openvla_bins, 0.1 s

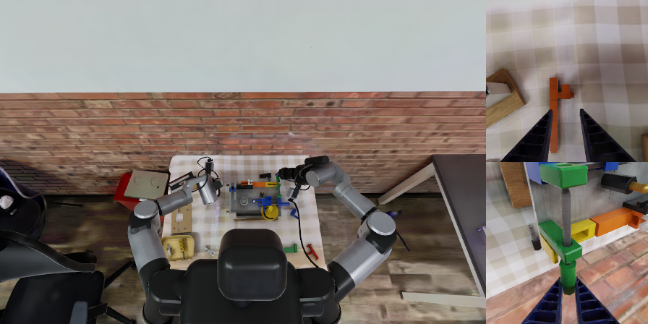R 168 65 1186, -49 14 86, -86 -22 -46, 16. L -164 107 1312, -3 -6 100, 100 1 3, 33. Camera 1296, 0 -45 -89

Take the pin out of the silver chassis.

128 128 128 128 128 128 22 128 128 128 128 128 128 79
